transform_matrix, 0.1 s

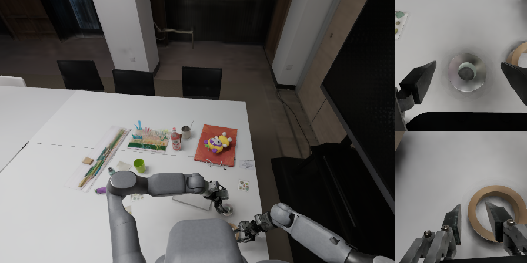R 223 -183 75, -10 63 -77, 99 15 0, 35. L 393 -174 77, -7 -64 -77, -99 11 0, 84. Camera -48 10 1161, 69 -1 -72, -2 -100 0
right matrix: -0.116 0.988 -0.102 0.223 0.758 0.154 0.634 -0.183 0.642 -0.004 -0.767 0.075; gripper: 0.035
left matrix: -0.082 -0.994 -0.071 0.393 -0.763 0.108 -0.637 -0.174 0.641 0.002 -0.767 0.077; gripper: 0.084

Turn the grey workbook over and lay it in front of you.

right matrix: -0.112 0.988 -0.107 0.246 0.729 0.154 0.667 -0.179 0.675 -0.003 -0.737 0.075; gripper: 0.000
left matrix: -0.114 -0.993 -0.002 0.394 -0.782 0.091 -0.617 -0.163 0.613 -0.069 -0.787 0.076; gripper: 0.043
